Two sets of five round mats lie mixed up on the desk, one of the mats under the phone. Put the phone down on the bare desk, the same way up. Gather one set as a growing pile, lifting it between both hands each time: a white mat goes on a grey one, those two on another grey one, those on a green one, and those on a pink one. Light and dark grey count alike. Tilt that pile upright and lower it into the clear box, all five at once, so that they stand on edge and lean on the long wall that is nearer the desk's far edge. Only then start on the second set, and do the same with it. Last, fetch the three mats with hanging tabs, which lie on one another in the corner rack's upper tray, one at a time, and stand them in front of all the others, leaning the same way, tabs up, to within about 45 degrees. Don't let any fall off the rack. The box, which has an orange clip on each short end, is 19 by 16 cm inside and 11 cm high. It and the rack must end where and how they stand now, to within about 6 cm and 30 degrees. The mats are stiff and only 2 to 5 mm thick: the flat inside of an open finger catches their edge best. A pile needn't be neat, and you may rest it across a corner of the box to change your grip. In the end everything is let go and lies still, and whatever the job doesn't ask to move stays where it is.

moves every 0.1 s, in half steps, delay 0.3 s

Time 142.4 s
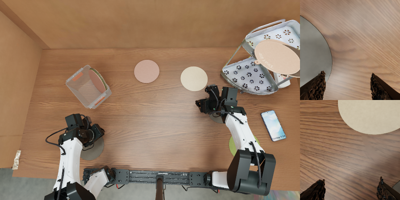C573 R560717307467584544594525524055 L415719262512598515579481559049

R591536479476516491500 L448522459494510496500
R569536482482512491500 L468518470494510496500
R567536483482512491500 L467516472496512498500
R573538478478514493500 L455516472498512500500
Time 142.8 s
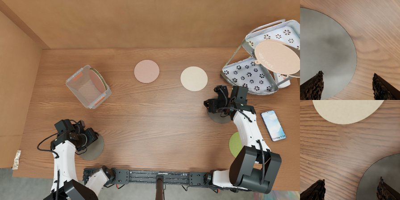C573 R571718306473588540596523515055 L407721257512598513580483558053

R591540477474518493500 L440518465498510500500
R569538478478512493500 L461516474496512498500
R567540479480512493500 L459518476498512498505
R567540477478512495500 L455518476498512500505
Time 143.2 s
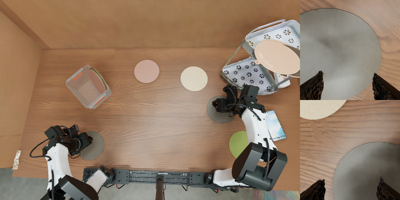C573 R582718305479591536598521506055 L399722252511599512580484557053

R575542476478514495500 L451520473498510500500
R567544477478512495500 L457520476498510500500
R553544477480510495500 L467522482498508498500
R541546480482508497500 L477526485498508498500
